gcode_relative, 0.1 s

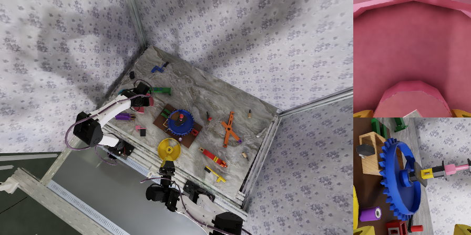R 95 -29 155, 87 44 -21, 31 -17 94, 49. L 318 309 65, 19 15 -97, 59 -81 -1, 46. Camera 168 -44 942, 20 11 -97, 50 -87 0

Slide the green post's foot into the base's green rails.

T2 G91 G1 X-0.8 Y5.3 Z-4.1 A0.4 B-0.1 C-0.5 S0.7
